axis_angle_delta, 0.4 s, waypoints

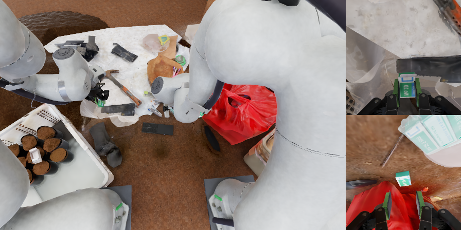R 423 -171 75, 4 -56 -83, 100 7 1, 46. L 495 321 93, 0 0 -100, -1 -100 0, 28. Camera 69 15 883, 38 -7 -92, -8 -100 5

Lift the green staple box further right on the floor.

right position: -0.3 0.4 -0.5; rotation: 0.51 0.14 0.85 2.9; gripper: 4.6
left position: 0.1 0.0 -0.3; rotation: -0.05 -0.40 0.92 0.1; gripper: 0.0
